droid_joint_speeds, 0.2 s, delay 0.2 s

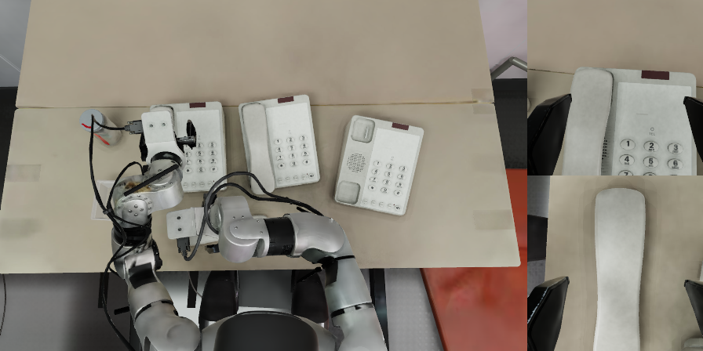R joints -90 0 55 4 18 86 57, 206 130 103, -6 36 -93, 99 16 0, 74. L joints -53 42 4 -4 -96 74 72, 394 210 178, 82 17 -55, 18 -98 -3, 70. Camera 147 14 863, 22 1 -97, 5 -100 0

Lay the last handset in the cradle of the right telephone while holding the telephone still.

[0.41, 0.09, 0.13, 0.10, -0.11, -0.26, -0.25, 0.11, 0.00, 0.00, 0.00, 0.00, 0.00, 0.00, 0.00, 0.18]
